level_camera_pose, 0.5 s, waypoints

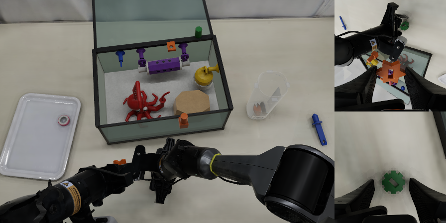R -35 824 179, -25 97 6, 19 -1 98, 58. L -111 623 140, 47 73 49, -85 53 3, 47. Camera 852, -1 92 40, 100 1 0
R491706295475597506519499598058 L472656285547573549415553503047

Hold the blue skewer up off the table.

R513696299481598505542503591049 L472656285547573549415553503002
